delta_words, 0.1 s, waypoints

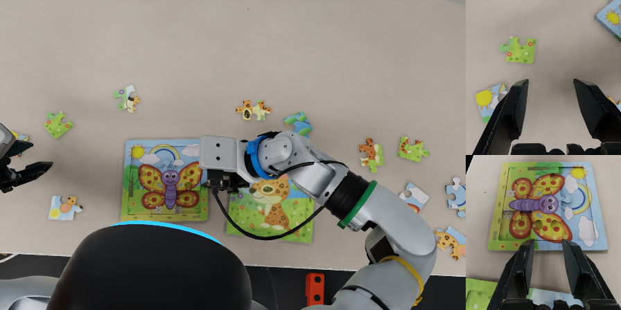R -44 645 176, -74 67 -1, -1 0 100, 30. L -330 629 206, 47 71 52, 76 -3 -64, 49. Camera 672, 0 95 31, 100 0 0

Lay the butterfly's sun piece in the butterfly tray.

R up 1 tipright 1 L left 50 up 1 away 14 ccw 15 tipleft 1 open 1
